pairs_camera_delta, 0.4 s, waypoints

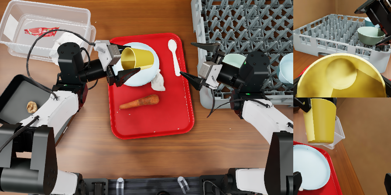R 128 -115 741, -89 -40 22, 29 -87 -41, 92. L -45 -115 748, 92 -31 26, 37 88 -28, 75. Camera 891, 1 -30 -95

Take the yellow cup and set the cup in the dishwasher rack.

R: position x=-43 y=+14 z=+18 rotation rx=+3.1 ry=-6.0 rz=-9.6 grip=+1 | L: position x=+1 y=+1 z=-9 rotation rx=+1.6 ry=+1.5 rz=+1.0 grip=-6
